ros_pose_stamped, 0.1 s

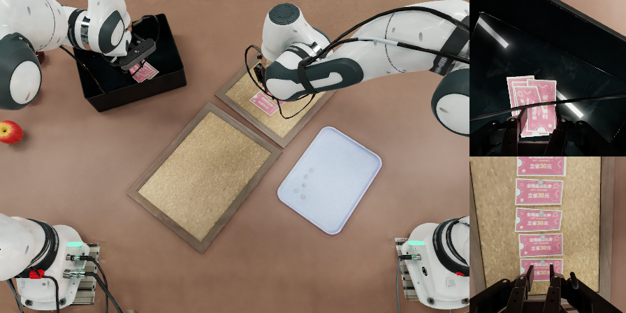R 475 -91 59, 1 -1 -100, -69 -72 0, 29. L 593 365 28, -2 4 -100, -70 71 4, 47. Camera -91 12 1038, 34 1 -94, 0 -100 -1
right_pose: {position: {x: 0.4752, y: -0.0907, z: 0.0586}, orientation: {x: 0.928, y: -0.372, z: 0.004, w: 0.002}}
right_gripper: {position: 0.0291}
left_pose: {position: {x: 0.5927, y: 0.3646, z: 0.0276}, orientation: {x: 0.378, y: -0.926, z: -0.021, w: 0.004}}
left_gripper: {position: 0.0473}

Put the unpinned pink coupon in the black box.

right_pose: {position: {x: 0.4744, y: -0.0895, z: 0.0569}, orientation: {x: 0.928, y: -0.372, z: 0.001, w: 0.001}}
right_gripper: {position: 0.0287}
left_pose: {position: {x: 0.6065, y: 0.3633, z: 0.0356}, orientation: {x: 0.374, y: -0.928, z: -0.002, w: 0.003}}
left_gripper: {position: 0.0594}
